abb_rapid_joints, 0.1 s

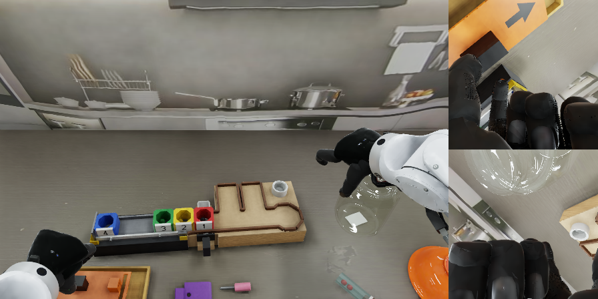R joints -57 -37 50 -94 -61 -13 29, 545 -262 176, 0 1 -100, -98 -19 0, 70, tips -40 -114 180, -44 -203 180, -13 -137 112, 2 -131 102, 13 -132 90. L joints 92 -22 -47 -123 74 36 -33, 364 269 88, 6 -1 -100, 100 6 6, 32, tips -2 130 184, -4 177 182, 2 139 117, 13 138 107, 27 128 86. Camera 73 -8 682, 73 0 -68, 1 -100 1
T_ROB_R: MoveAbsJ [-56.9,-37.3,49.5,-93.9,-60.6,-13.0,28.9], vmax, fine, tool0;
T_ROB_R: g_MoveTo 70.0;
T_ROB_R: Set_thumb [-39.7,-114.5,179.7];
T_ROB_R: Set_index [-44.0,-202.9,179.5];
T_ROB_R: Set_middle [-13.0,-136.6,112.2];
T_ROB_R: Set_ring [1.5,-130.9,102.4];
T_ROB_R: Set_little [12.8,-132.0,90.2];
T_ROB_L: MoveAbsJ [92.3,-21.9,-46.5,-123.5,73.8,36.5,-32.6], vmax, fine, tool0;
T_ROB_L: g_MoveTo 32.0;
T_ROB_L: Set_thumb [-2.2,130.1,183.5];
T_ROB_L: Set_index [-3.7,176.7,181.9];
T_ROB_L: Set_middle [2.1,139.2,117.0];
T_ROB_L: Set_ring [13.1,138.1,106.6];
T_ROB_L: Set_little [26.7,128.3,86.4];

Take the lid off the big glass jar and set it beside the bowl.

T_ROB_R: MoveAbsJ [-56.4,-34.0,51.3,-90.8,-59.0,-17.2,25.2], vmax, fine, tool0;
T_ROB_R: g_MoveTo 75.3;
T_ROB_R: Set_thumb [-40.7,-113.6,179.6];
T_ROB_R: Set_index [-45.3,-204.2,179.3];
T_ROB_L: g_MoveTo 34.2;
T_ROB_L: Set_thumb [-1.9,130.2,183.5];
T_ROB_L: Set_index [-3.3,176.0,181.7];
